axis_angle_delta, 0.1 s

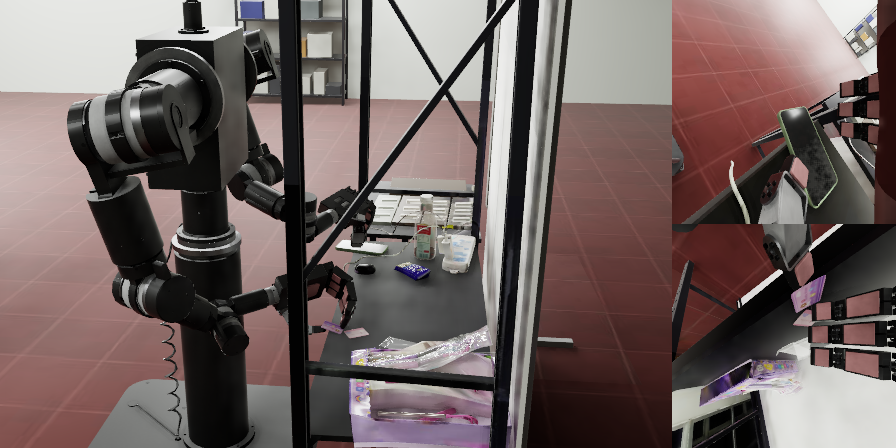R 332 -41 12, 44 44 -78, 89 -15 42, 45, tips -25 92 160, -28 137 164, -36 158 140, -33 178 114. L 342 485 54, 76 23 -60, 30 -95 1, 93, tips -28 -95 160, 10 -193 196, 2 -216 170, 2 -234 140. Camera 518 -1775 925, -10 93 -34, 99 10 0

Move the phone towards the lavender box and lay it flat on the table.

right position: 0.2 0.0 0.3; rotation: 0.66 0.74 -0.08 6.8; gripper: 3.9; index: 0.0 -0.2 -0.2; middle: -0.2 -0.6 -0.5; ring: -0.2 -0.6 -0.5
left position: 0.0 0.0 0.0; gripper: 9.2; thumb: 0.0 0.0 -0.1; index: 0.0 0.0 0.0; middle: 0.0 0.0 0.0; ring: 0.0 0.0 0.0
